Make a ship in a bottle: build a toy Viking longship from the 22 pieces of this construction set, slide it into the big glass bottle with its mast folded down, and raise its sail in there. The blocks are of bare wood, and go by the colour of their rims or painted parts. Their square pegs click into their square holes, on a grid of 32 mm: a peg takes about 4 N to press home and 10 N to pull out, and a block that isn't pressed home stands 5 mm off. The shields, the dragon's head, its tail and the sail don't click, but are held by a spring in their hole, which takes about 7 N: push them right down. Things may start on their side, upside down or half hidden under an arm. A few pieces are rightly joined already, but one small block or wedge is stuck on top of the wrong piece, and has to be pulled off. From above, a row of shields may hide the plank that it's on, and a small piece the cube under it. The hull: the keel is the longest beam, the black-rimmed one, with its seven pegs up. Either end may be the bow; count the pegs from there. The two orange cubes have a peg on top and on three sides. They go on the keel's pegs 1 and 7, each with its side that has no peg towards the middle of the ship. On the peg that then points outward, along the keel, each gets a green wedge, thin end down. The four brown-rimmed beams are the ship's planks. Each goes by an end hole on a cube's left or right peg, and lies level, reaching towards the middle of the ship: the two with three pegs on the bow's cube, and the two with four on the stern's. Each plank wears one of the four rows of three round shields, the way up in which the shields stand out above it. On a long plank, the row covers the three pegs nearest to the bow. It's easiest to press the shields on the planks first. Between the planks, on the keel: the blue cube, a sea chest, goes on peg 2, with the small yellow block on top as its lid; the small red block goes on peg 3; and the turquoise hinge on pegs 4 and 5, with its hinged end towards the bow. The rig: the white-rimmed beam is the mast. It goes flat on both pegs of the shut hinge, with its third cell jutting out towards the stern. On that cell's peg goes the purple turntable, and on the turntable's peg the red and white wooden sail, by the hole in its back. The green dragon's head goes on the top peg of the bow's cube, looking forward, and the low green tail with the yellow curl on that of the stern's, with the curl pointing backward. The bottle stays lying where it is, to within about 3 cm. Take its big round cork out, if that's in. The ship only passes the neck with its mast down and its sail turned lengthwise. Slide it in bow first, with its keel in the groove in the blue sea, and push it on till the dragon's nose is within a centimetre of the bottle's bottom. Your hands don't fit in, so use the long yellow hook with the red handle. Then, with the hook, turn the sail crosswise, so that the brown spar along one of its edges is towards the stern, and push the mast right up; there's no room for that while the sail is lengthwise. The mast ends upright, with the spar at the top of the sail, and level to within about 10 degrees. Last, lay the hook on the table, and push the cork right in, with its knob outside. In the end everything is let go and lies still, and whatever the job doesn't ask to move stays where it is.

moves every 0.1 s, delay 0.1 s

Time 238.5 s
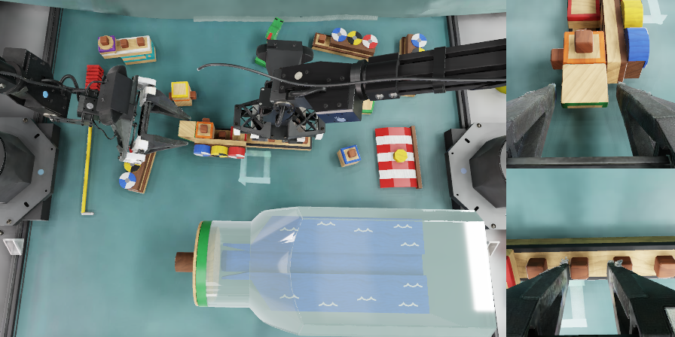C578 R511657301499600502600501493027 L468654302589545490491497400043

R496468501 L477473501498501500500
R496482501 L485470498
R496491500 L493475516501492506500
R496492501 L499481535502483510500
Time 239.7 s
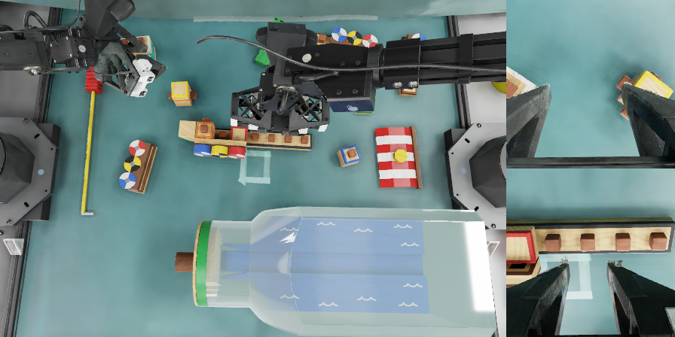C578 R510648301497600502600503493027 L455644333549579537570490429052

L487505470469471518500
L490501458467474518500
L494492444465478518500
L497484435464482518500
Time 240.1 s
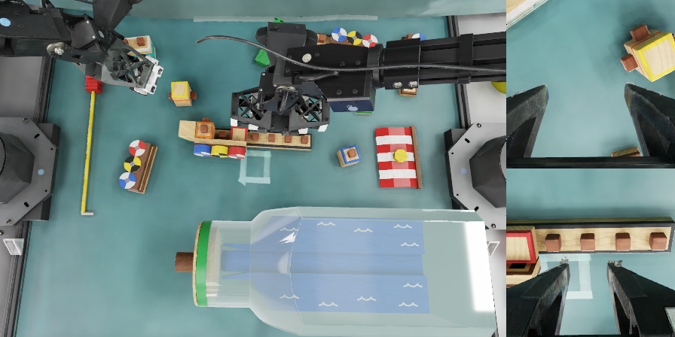C578 R510648301497600502600503493027 L449646323518597515592488463055

L499480436467488517500
L500480441470492515500
L502499463481496509500
L503517481491498504500
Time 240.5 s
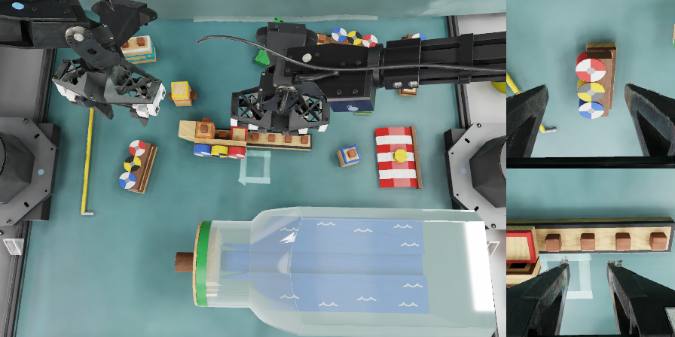C578 R510648301497600502600503493027 L448641302499598479598497480055

L504521492497499501500
L501519493
L500515492498501501500
L499513493
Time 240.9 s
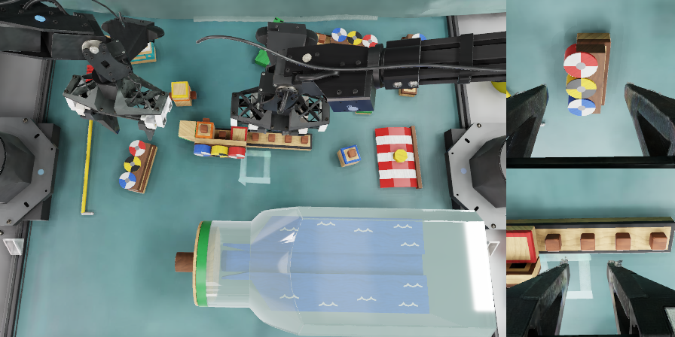C578 R510648301497600502600503493027 L449647299499597475598496483055

L499509495
L499506497
L499503498
L498503498
